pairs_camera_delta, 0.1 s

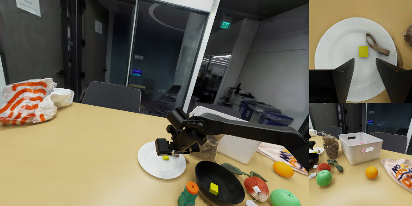R 73 221 556, -31 63 71, 94 8 34, 42. Camera 431, 19 -93 -32

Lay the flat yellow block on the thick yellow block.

position x=-5 y=+5 z=+8 rotation rx=+0.1 ry=-0.2 rz=-0.3 grip=-1
